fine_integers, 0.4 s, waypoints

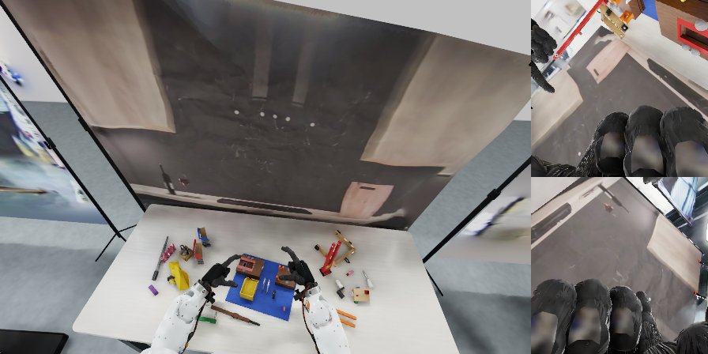R 431 -88 260, 7 98 21, -99 9 -11, 95, tips -46 -83 185, -42 -201 188, -4 -125 121, 9 -127 110, 20 -126 100. L 414 97 187, 2 -100 -5, 100 2 4, 94, tips -38 82 190, -36 203 190, 1 125 124, 13 124 111, 23 124 101. Camera -57 -39 1274, 71 3 -71, 5 -100 1
43092,-8790,25965,-10585,10118,11563,9500,-4614,-8296,18483,-4163,-20142,18783,-379,-12494,12062,877,-12741,11049,1981,-12564,10045,41390,9712,18720,12481,12229,-11476,9400,-3793,8201,18977,-3581,20276,18952,116,12453,12399,1285,12444,11106,2332,12371,10115

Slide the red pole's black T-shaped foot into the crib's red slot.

42161,-12329,25955,-9907,12188,10480,5938,-2116,-10674,18841,-2001,-18005,18791,-379,-12494,12062,877,-12741,11049,1981,-12564,10045,41390,9712,18720,12481,12229,-11476,9400,-3793,8201,18977,-3581,20276,18952,116,12453,12399,1285,12444,11106,2332,12371,10115
